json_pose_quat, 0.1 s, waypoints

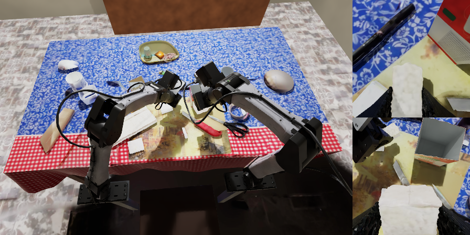R 298 -130 193, 42 16 -89, 33 -94 -2, 58. L 411 -20 60, 43 -31 -85, -64 -77 -4, 30. Camera -150 2 871, 49 -2 -87, -8 -100 -2
{"right": {"position": [0.298, -0.130, 0.193], "rotation": [0.048, -0.960, -0.160, -0.226], "gripper": 0.058}, "left": {"position": [0.411, -0.020, 0.060], "rotation": [0.075, 0.902, -0.332, 0.264], "gripper": 0.030}}

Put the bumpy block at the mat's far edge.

{"right": {"position": [0.259, -0.115, 0.191], "rotation": [0.044, -0.959, -0.195, -0.202], "gripper": 0.048}, "left": {"position": [0.445, -0.042, 0.050], "rotation": [0.131, 0.845, -0.450, 0.258], "gripper": 0.000}}
